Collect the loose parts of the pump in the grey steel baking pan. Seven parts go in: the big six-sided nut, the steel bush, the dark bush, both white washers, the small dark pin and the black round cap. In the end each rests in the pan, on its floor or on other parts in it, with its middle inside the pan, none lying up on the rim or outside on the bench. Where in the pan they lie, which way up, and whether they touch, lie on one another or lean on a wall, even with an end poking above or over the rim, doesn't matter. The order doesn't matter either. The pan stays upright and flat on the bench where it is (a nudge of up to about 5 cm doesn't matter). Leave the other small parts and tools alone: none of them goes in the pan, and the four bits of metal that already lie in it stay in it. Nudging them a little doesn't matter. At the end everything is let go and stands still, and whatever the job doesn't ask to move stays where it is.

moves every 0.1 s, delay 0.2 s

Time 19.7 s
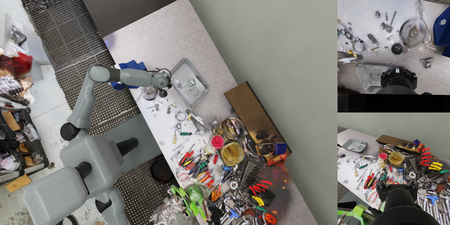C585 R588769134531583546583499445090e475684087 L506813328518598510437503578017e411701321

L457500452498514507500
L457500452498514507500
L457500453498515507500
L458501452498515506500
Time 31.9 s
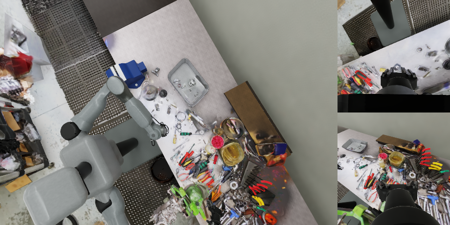C585 R588769134531583546583499445090e475684087 L505812247520598500488502599035e432715310

L521497559505499495490
L520498559505499495490
L520498560505498495490e486487508
L520498560505498495490e489484505
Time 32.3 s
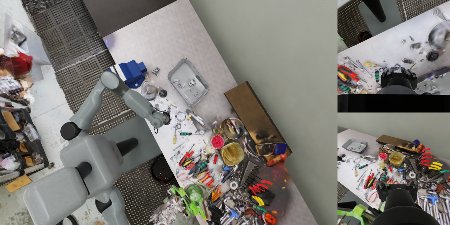C585 R588769134531583546583499445090e475684087 L513812271526596507488496599035e424714316

L520496563506499495490
L520497562505499496490
L520497561505498496490e496490501
L520498561505498495490e499486498
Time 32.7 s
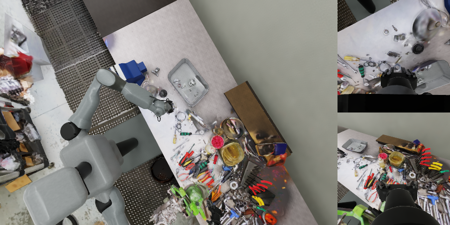C585 R588769134531583546583499445090e475684087 L521812295532594514487490599035e420710318

L521496563506499495490
L520497563505498495490
L520497563505498495490
L519503562505498496490e512495492
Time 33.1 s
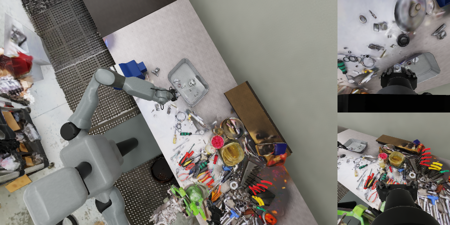C585 R588769134531583546583499445090e475684087 L529812318538590520485484598035e420708318

L520507561505498496490e518497489
L519519551505499497490
L516532541503498498490
L510535520
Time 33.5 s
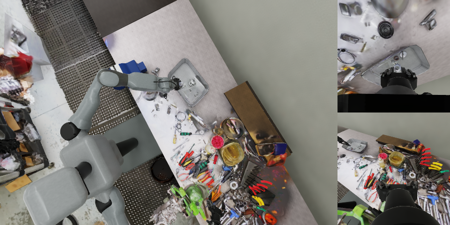C585 R588769134531583546583499445090e475684087 L537815341543587526482479596035e424711316

L507525511
L505511505501500499514e510503493
L503504501500500499512e507496494
L502498501501500500509
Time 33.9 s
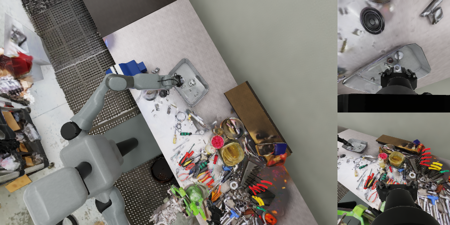C585 R588769134531583546583499445090e475684087 L539828346542586527482479596037e429718313

L503496500
L503497499
L502498499
L502498499
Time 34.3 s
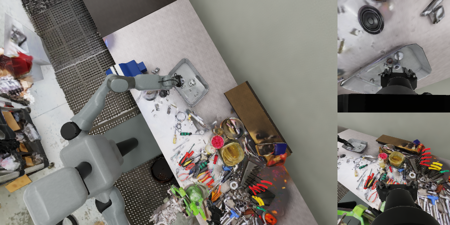C585 R588769134531583546583499445090e475684087 L539828346542586528482478596046e431717311

L502498499
L501498499
hold
hold
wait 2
